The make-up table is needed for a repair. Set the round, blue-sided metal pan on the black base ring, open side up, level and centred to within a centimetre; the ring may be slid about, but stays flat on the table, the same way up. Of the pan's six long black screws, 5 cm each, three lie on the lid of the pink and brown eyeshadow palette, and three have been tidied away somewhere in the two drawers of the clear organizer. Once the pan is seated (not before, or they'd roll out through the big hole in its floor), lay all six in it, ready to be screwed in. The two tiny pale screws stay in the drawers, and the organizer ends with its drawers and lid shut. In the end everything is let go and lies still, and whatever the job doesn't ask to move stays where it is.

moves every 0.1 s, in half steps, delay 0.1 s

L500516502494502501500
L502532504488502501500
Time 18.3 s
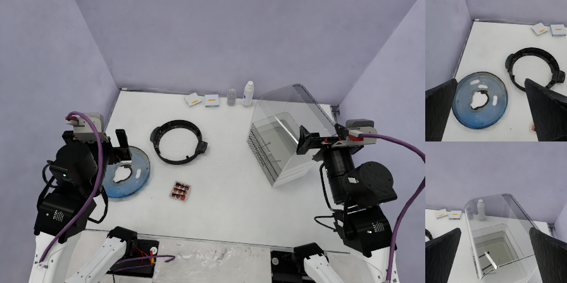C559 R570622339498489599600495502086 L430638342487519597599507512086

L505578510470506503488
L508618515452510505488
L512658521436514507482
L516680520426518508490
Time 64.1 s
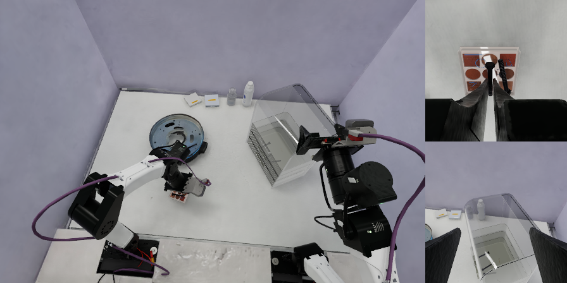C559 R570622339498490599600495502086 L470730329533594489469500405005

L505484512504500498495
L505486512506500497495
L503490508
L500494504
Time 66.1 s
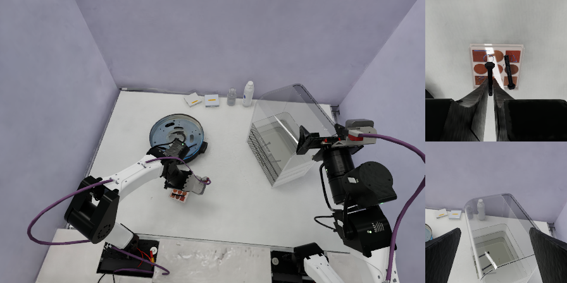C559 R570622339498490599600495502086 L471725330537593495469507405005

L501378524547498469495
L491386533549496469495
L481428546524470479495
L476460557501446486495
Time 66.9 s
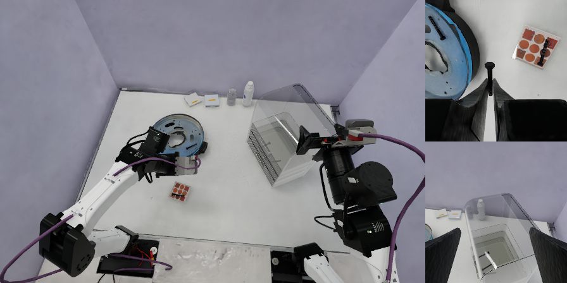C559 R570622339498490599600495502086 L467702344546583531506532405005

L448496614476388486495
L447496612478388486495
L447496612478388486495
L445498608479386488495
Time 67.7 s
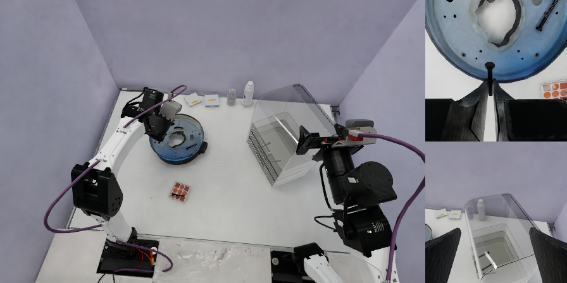C559 R570622339498490599600495502086 L454699380514589544588510453005

L451538551475410493495
L460550538479428494495
L470578519484452498495
L477596514490470499495
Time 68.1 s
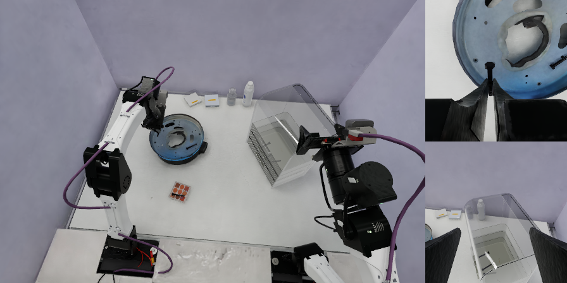C559 R570622339498490599600495502086 L448703390502593538599502490005

L483590514496482500495
L486584516498488502495
L488562521502490502495
L489548525506490501495
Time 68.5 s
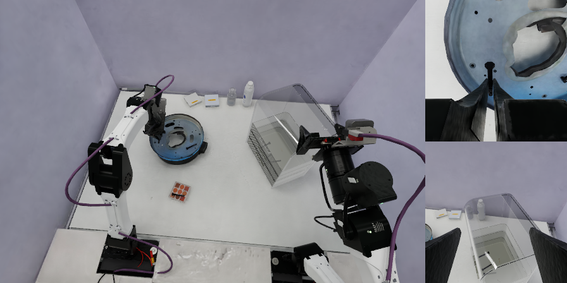C559 R570622339498490599600495502086 L447714389500594533600502497005

L488538519504490502514
L486530518502492502510
L488522515502492502509
L485522514500492502500
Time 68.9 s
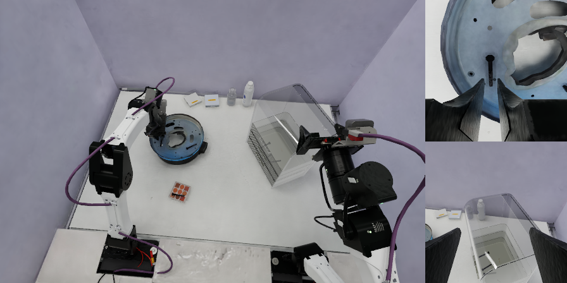C559 R570622339498490599600495502086 L447717390500594535600501497015

L485522512500492502500
L485522510498492502500
L489504507498494502500
L496484502
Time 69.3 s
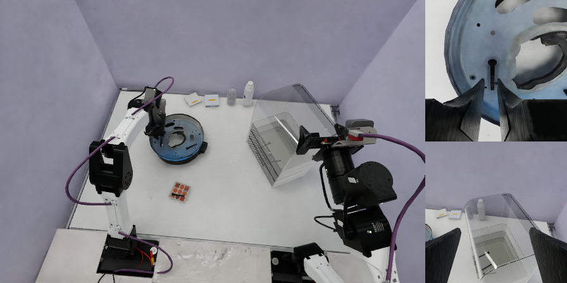C559 R570622339498490599600495502086 L446718392499594535600501499015

L506434503
L515386505
L521374494
L525392471498504502500
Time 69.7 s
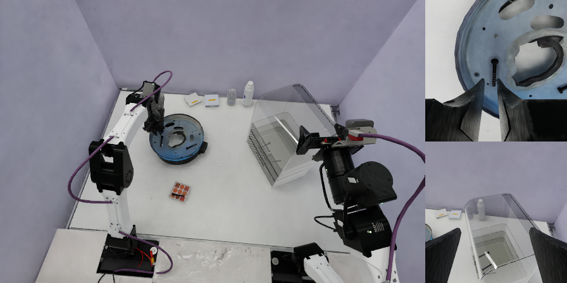C559 R570622339498490599600495502086 L446709395498593538600501501015

L527442431494528505500
L535468408497552506500
L544478385509578507500
L552470382523596504500
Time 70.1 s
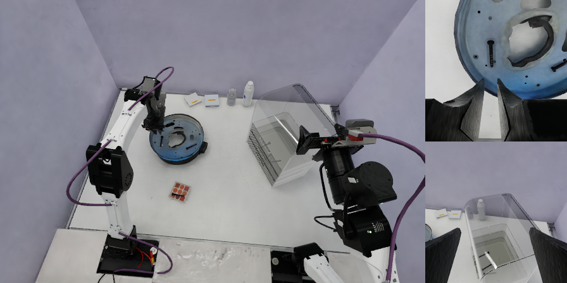C559 R570622339498490599600495502086 L448704387499594534600504492015

L563468387532608499500
L568470398536614496500
L570482404536618496500
L572494402534618496500
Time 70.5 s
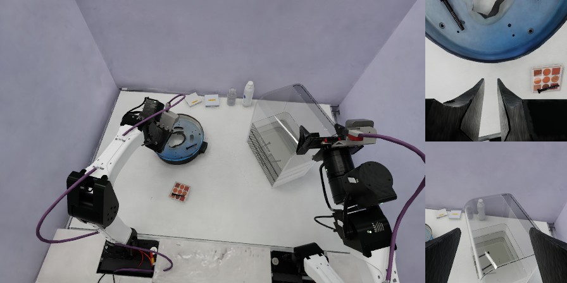C559 R570622339498490599600495502086 L454704364514592537585508449015

L578502399532620497505
L582504399532618497505
L584510403530618497505
L583516405528616497500
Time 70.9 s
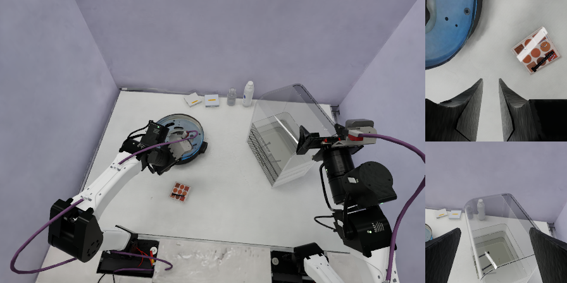C559 R570622339498490599600495502086 L463707345533588533547515413019

L568526422520600498500
L556532436514584497500
L539546454496556502500
L532558460483536508500
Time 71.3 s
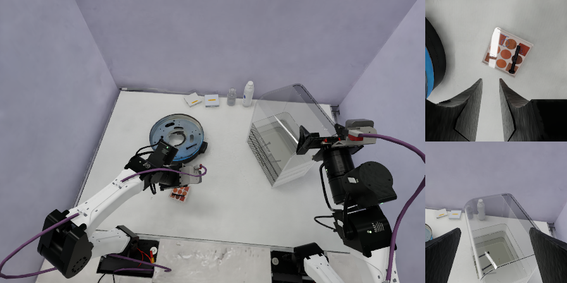C559 R570622339498490599600495502086 L469714332543588521505521402020

L523554473479522510500
L518552476479516508500
L514524484488512501500
L515504488494510497500
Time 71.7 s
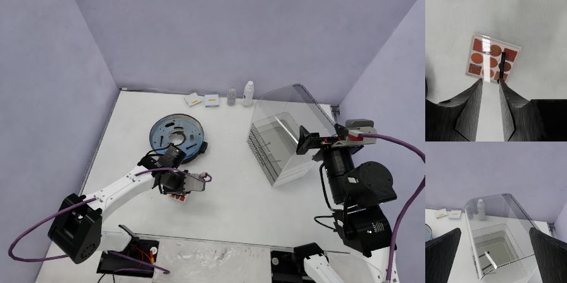C559 R570622339498490599600495502086 L470723328537592509496511401020

L517496488497510494500
L515496488497510494500
L515496488497510494500
L515496488497510494500
L513496489495508494500
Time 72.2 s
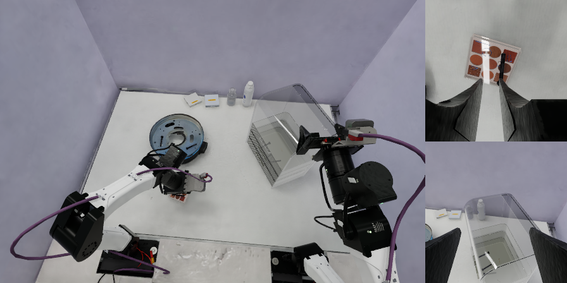C559 R570622339498490599600495502086 L471723328537592508495511401020

L511496491498506496500
L505496493
L504498496
hold
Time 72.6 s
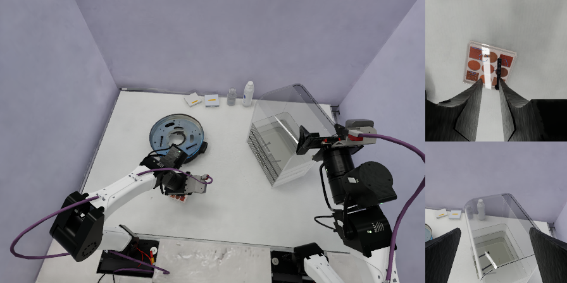C559 R570622339498490599600495502086 L472723327540592506492510401020

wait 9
L498498502
hold
hold
hold
hold
L498502502498500500500
L498506502498500502500
L498510502496500502500
L500514500494500505500
L498518500492500505500
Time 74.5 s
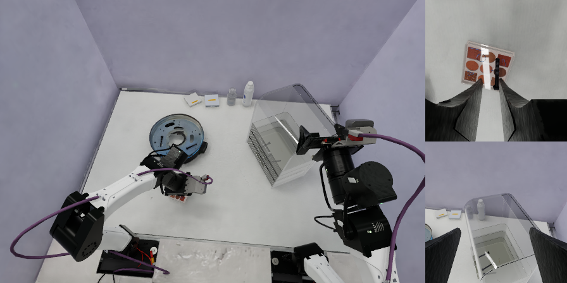C559 R570622339498490599600495502086 L472723327539592505491509401020

L498520498492500505500
L496520496492500505500
L498520496492500505500
L495522494493500507500
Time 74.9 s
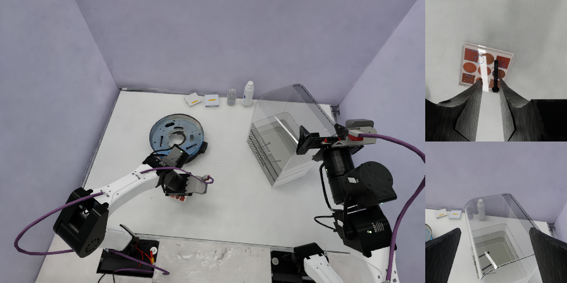C559 R570622339498490599600495502086 L472725326537593502491506401020

L495522494491500507500
L496520496492500505500
L496520496492500505500
L496518496492500505500
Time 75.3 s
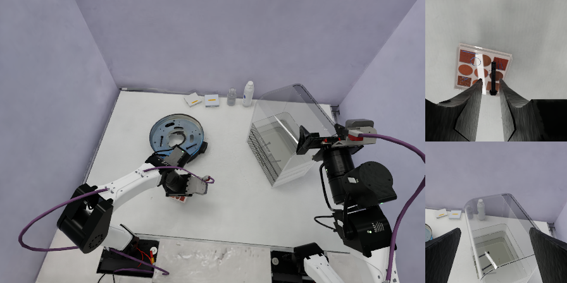C559 R570622339498490599600495502086 L472727326535594499491503400020

L496518496492500505500
L495518494492500505500
L495516494494500505500
L495516494494500505500
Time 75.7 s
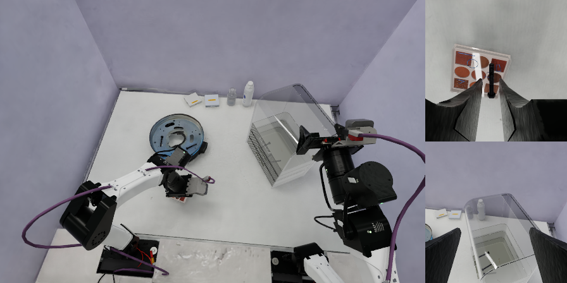C559 R570622339498490599600495502086 L471729325534594497491500400020

L493518495492500505500
L493520493492500505500
L491520493492500505500
L500500500500500500500
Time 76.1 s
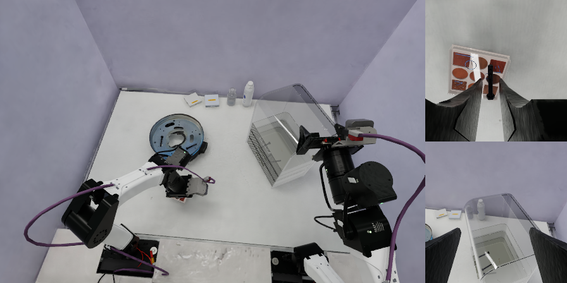C559 R570622339498490599600495502086 L471730325533594496491499400020

hold
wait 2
L500500500500500500479
L500500500500500500479
L500502500500500500488
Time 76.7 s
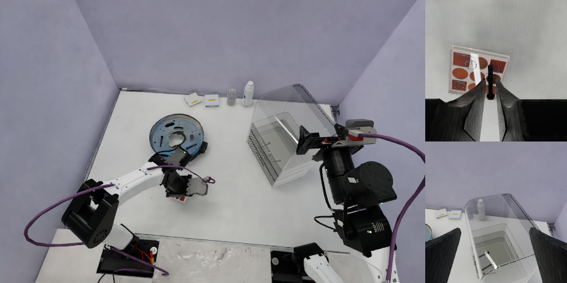C559 R570622339498490599600495502086 L471730325533594496491499400008

L500502500500500500495
L500500500500500500495
L500500500500500500495
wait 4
R491510507495496494500 L500484502506500495495
R481520512491494487500 L502468504511500491495
R459544526479488474500 L507422509528500479495
R440568540470482463500 L509382511543500469495
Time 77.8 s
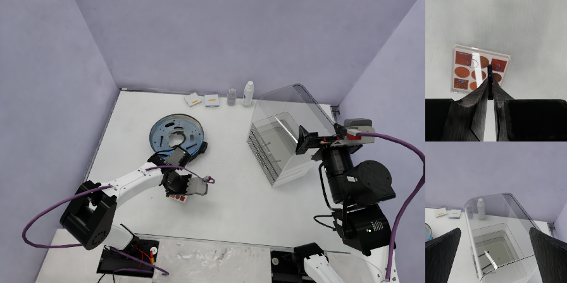C559 R568623340496491600600493503086 L472728326535594499491502400005

R419594553458476446500 L503370524552500462495
R414612557451474433500 L493378533552498462495
R421608549450470423500 L475422565528478477495
R434604537449466419500 L466456594507460487495
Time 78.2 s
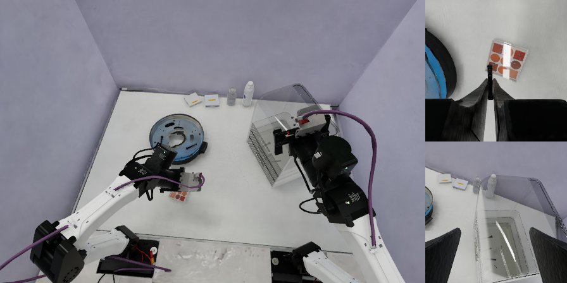C559 R556636349484512598595476519086 L473708329551583522494529404005

R462578518458470428500 L456482633491444491495
R474552503467470437500 L450486660487434489495
R477546496474472446500 L442492673487428489495
R477548494475472452500 L438492677487426487495
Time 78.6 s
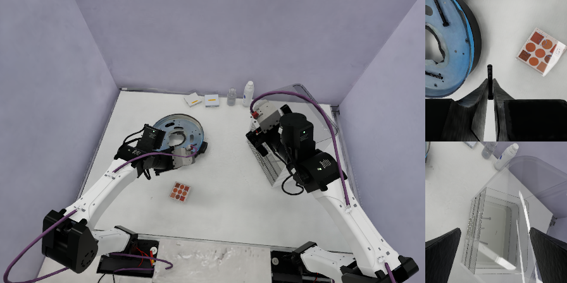C559 R545652357479545587575451544086 L465703350546582535523527406005

R470574499468466445500 L436492678489426489495
R462592506461460436500 L432492678489422491495
R462600504456456430500 L431496666487424493495
R470598499454454430500 L431502652485426494495
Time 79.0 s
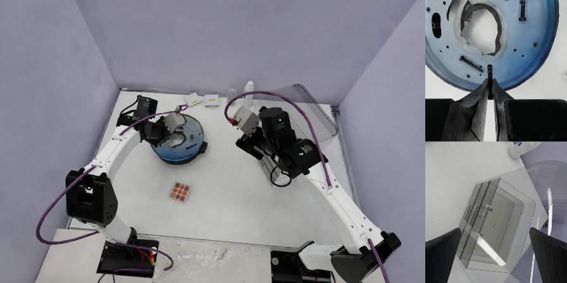C559 R539663359480563575553442562086 L456702379536582544556519419005

R483588492457456436500 L439526613477436496495
R493576487462456442500 L446548582472444499495
R496582484455452438500 L462582540462462504495
R498594484449446433500 L473604513454476507495
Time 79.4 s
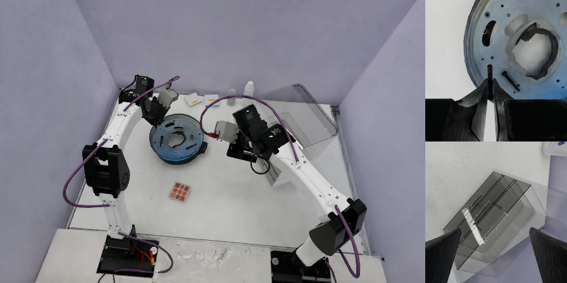C559 R534677361487580558524446580086 L450703399526584547575513435005

R504602483441442432500 L479596494460486506495
R516608476434440430500 L480578486470490505495
R532594475435442434500 L480550486482492504495
R539578474439444438500 L483530496494492503495
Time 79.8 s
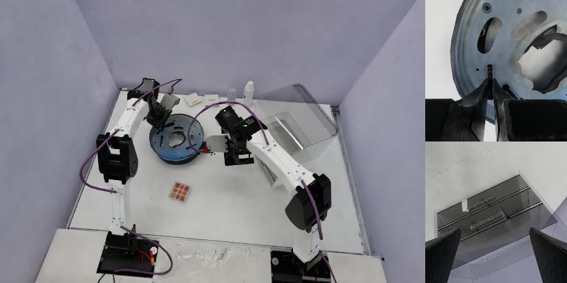C559 R531694362501594534489466593086 L448718401521593531580502439005

R559570484458460446500 L484522502496494502514
R578566492477474452500 L484522502498494502510
R578548498490486463500 L484522502498494502509
R569536503497492472500 L484522502498494502500
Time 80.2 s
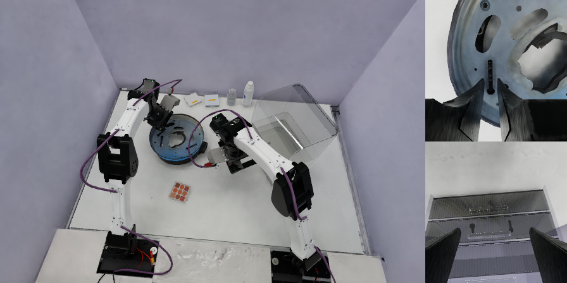C559 R536709362521597515463494593086 L448719400521593530580502440015

R547508509502496482500 L486502501502494502500
R531496505501496488500 L488484501508494501500
R522490496499496490500 L494436501522494500500
R521490490497498492500 L502386500538496498500
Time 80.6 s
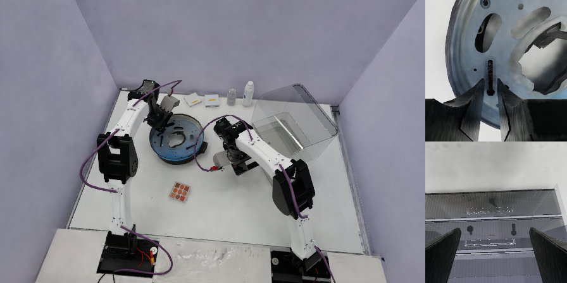C559 R541713364527595516462495592086 L448721400520593529580501440015

R521492488495498492500 L499346492550494495500
R521492486495498490500 L497326488559494492500
R521490486495498492500 L479348454557492484500
R517490488495500494500 L460380426550488477500
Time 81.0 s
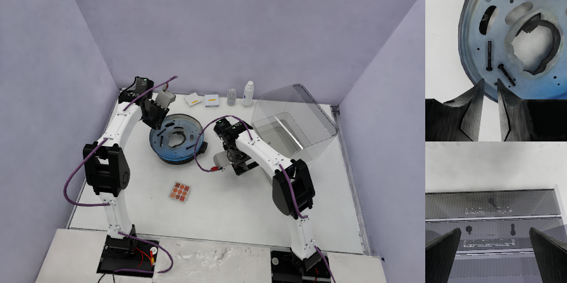C559 R541714364528595517461496592086 L447703395522586546581510443015

R513488489 L439400398547486469506
R507486493 L432396390551484465506
R502488496 L436388386556488462507
R498490498 L444382385558490462500
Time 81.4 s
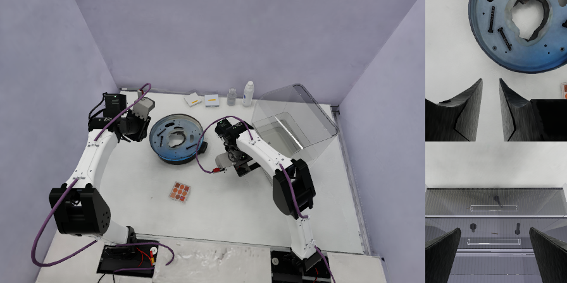C559 R543714363531594514461499592086 L436690376526573563588509453021

R496492502 L449388383556494462505
R496496502 L451396378552496462500
R496498502 L462414389545502465505
R496500502 L475430398537508468500
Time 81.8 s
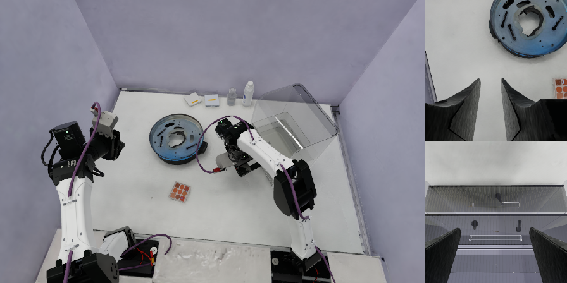C559 R544712362531594514461499592086 L424673358526551582594507466025

R496500502 L498458426526516475500
R496500502 L512478446516518478500
R496500502 L527492471508520485500
R496500502 L526498483507518489500
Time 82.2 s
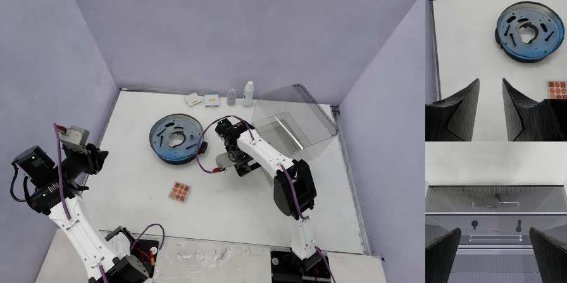C559 R544712362531594514461499592086 L416663344527532591596500471028

R496500502 L521498492506514495500
R496500502 L515498494504510498500
R496500502 L512500497504508498500
R496500502 L510500497504506498500
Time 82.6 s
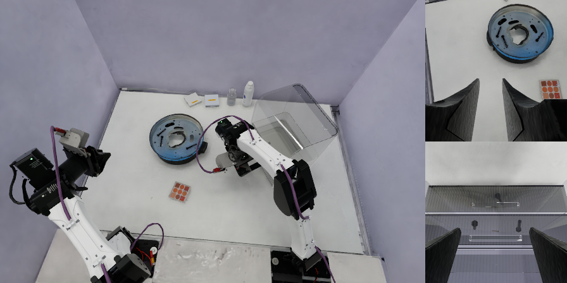C559 R544712362531594514461499592086 L418662343532530590594498467028

R496500502 L506500497
R496500502
R496500502
hold
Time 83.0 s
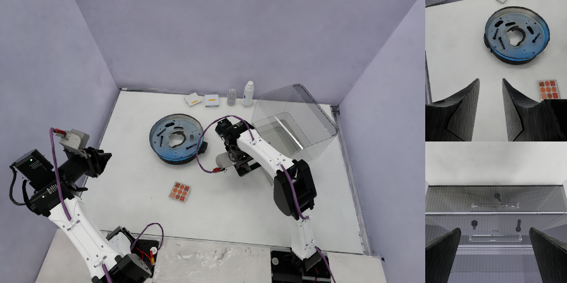C559 R543712362530594514461499592086 L419662342535528589594498465028

hold
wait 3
R515504506
R528504513
R534504515
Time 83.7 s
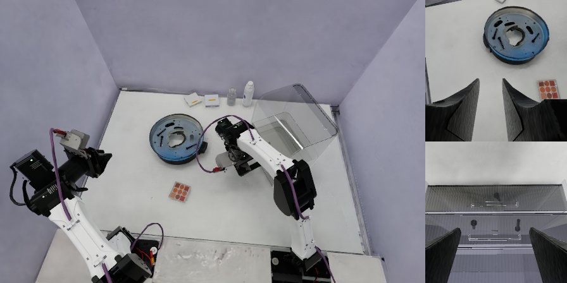C559 R544712363530594515461498592086 L419662342535528589593497464028

R538504514
R527504507
R516504498
R507504493
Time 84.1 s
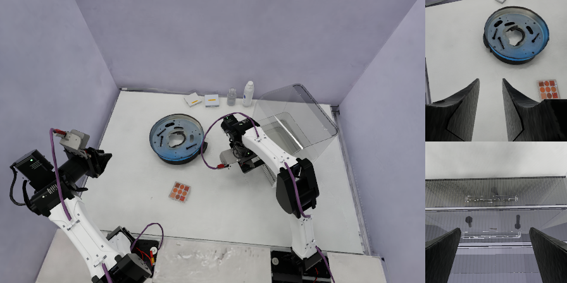C559 R548712365530594515462498592086 L419662342535528589593497464028

R507504493
R509506491
R509506491
R507506493
